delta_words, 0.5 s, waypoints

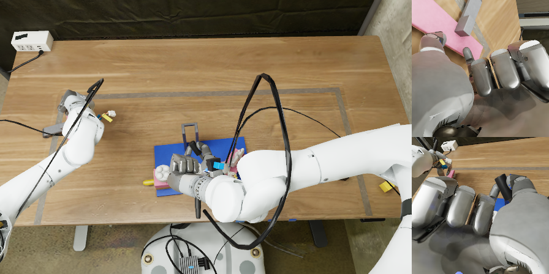R -29 767 328, -10 14 98, 81 -57 16, 14, tips -60 -153 224, -57 -175 225, -31 -146 129, -10 -149 126, 9 -156 117. L -423 960 492, -61 77 -18, -30 -1 96, 34, tips -52 143 219, -51 187 220, -20 149 122, 1 151 118, 20 157 110. Camera 1036, 0 91 42, 100 0 0

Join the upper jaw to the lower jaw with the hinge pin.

R left 1 down 1 tipaway 0 close 14i500500500r500500500 L left 41 down 18 away 6 cw 5 tipright 3 open 3t500500500i500500500
